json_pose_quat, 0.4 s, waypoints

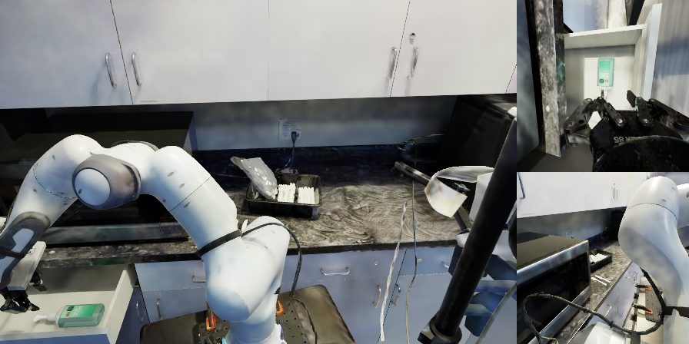R 308 577 17, 19 -25 -95, -96 16 -23, 56. Camera -465 112 818, 83 -23 -50, -26 -96 0
{"arm": {"position": [0.308, 0.577, 0.017], "rotation": [0.006, 0.630, -0.761, 0.156], "gripper": 0.056}}

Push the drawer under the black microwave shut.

{"arm": {"position": [0.183, 0.592, -0.002], "rotation": [-0.211, 0.589, -0.717, 0.306], "gripper": 0.000}}
